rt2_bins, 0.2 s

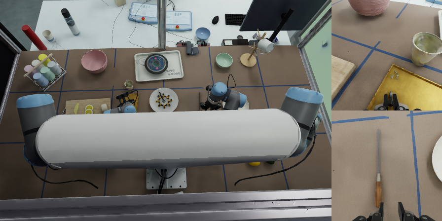R 352 -302 142, 0 0 -100, -9 -100 0, 30. L 481 290 29, 59 26 -77, 40 -91 0, 12. Camera -165 23 1438, 37 -2 -93, -4 -100 1

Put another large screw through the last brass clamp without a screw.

0 128 128 128 128 128 128 169 128 115 155 112 140 140 255
